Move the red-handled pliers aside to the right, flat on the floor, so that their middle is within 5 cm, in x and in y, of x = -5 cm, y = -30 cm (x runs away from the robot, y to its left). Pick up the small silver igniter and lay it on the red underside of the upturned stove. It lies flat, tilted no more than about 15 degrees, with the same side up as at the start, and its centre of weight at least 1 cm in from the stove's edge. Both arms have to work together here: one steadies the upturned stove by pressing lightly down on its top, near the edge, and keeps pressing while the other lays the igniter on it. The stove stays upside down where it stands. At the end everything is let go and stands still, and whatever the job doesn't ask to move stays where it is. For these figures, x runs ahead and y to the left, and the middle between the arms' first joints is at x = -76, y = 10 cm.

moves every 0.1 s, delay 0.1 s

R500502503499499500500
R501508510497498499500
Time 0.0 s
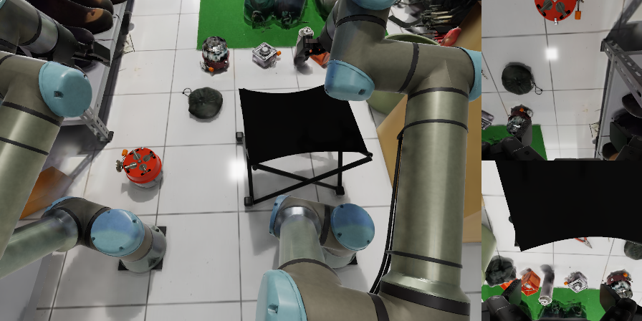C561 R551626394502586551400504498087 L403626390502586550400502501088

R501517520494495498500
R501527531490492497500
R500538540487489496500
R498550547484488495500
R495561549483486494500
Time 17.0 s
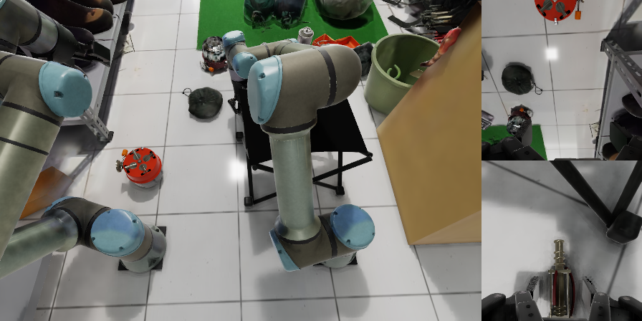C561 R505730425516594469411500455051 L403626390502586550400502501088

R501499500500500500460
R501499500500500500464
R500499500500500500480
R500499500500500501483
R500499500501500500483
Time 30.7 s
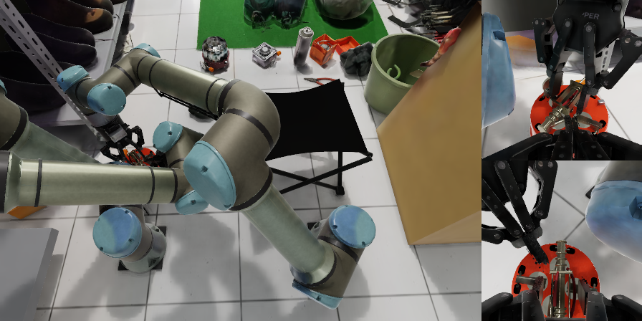C561 R410703361523594475426500433042 L419703360420557519524500597000

hold
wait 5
R499495500
R499491501
R498488501
R499488502
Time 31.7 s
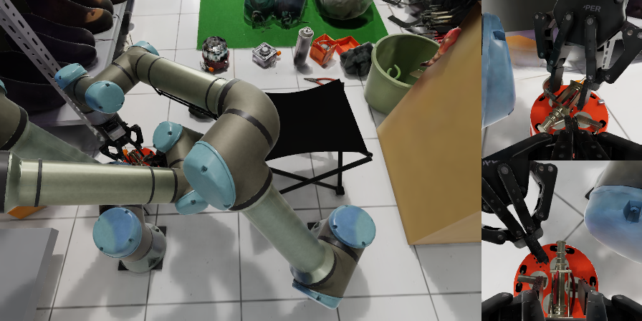C561 R409700361523594475426500433042 L419703360420557519524500597000

R499488502
R499488502
R499492501
R500496501
hold
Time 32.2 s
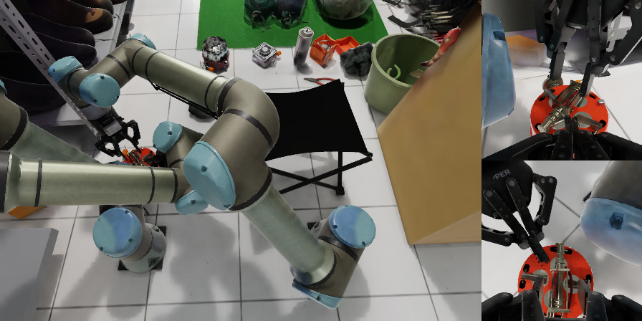C561 R409696362523594475426500433042 L419703360420557519524500597000

hold
L501492500
L501475500
L501467500
L500477500
L500492500
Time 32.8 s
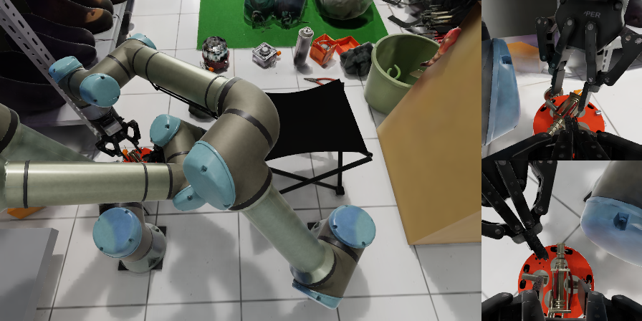C561 R409696362523594475426500433042 L419694360420557519524500597000

hold
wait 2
R499489501
R498470502
R498461502
R499475501
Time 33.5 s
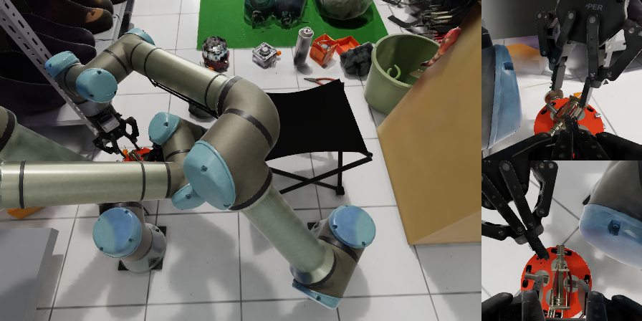C561 R408688362523594475426500433042 L419694360420557519524500597000

R500492500
hold
hold
hold
hold
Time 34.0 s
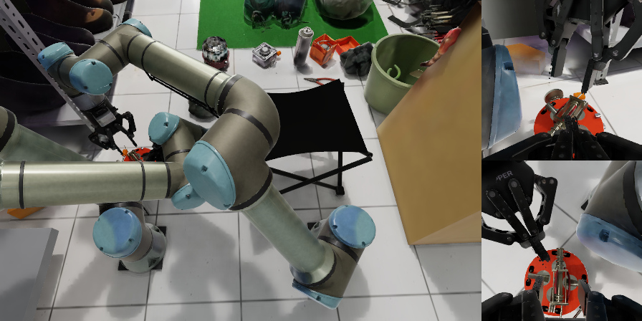C561 R408687362523594475426500433042 L419694360420557519524500597000

hold
hold
hold
hold
hold
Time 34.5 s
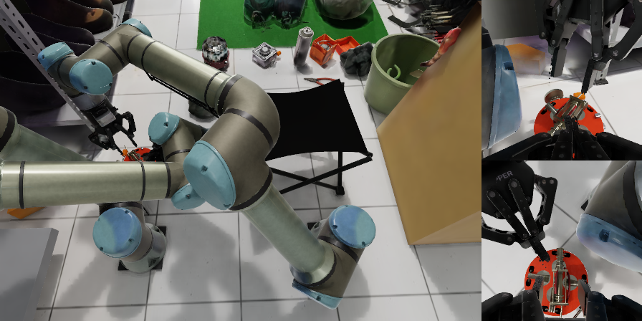C561 R408686362523594475426500433042 L419694360420557519524500597000

hold
hold
hold
hold
